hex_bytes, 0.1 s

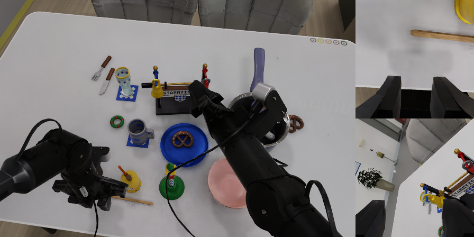R 52 405 275, -36 24 90, 55 84 -1, 50. L -187 635 134, 2 98 -20, 100 -4 -9, 26. Camera 698, 0 87 50, 100 0 0

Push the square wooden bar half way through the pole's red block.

8008008008008008005FC7FC8008097F27F9800AD7
